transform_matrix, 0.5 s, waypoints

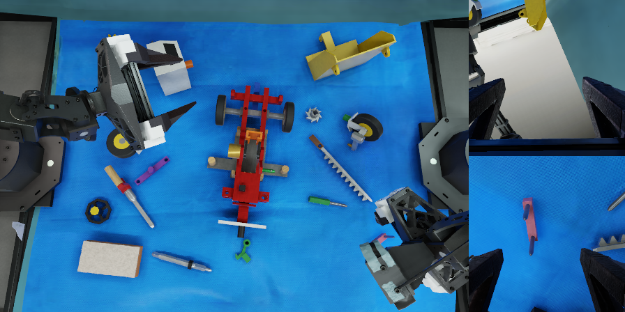R -148 -260 91, -5 7 -100, 87 49 -1, 62. L 81 99 210, 45 -77 -46, 88 30 37, 62. Camera -136 20 657, 23 -1 -97, 1 -100 1
right matrix: -0.489 0.871 -0.047 -0.148 0.868 0.491 0.066 -0.260 0.081 -0.009 -0.997 0.091; gripper: 0.062
left matrix: 0.149 0.879 0.453 0.081 0.569 0.298 -0.766 0.099 -0.809 0.372 -0.456 0.210; gripper: 0.062

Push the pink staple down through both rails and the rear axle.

right matrix: -0.529 0.848 -0.024 -0.153 0.848 0.529 0.028 -0.264 0.036 -0.005 -0.999 0.077; gripper: 0.063
left matrix: 0.097 0.890 0.445 0.083 0.535 0.331 -0.778 0.093 -0.839 0.314 -0.444 0.219; gripper: 0.063
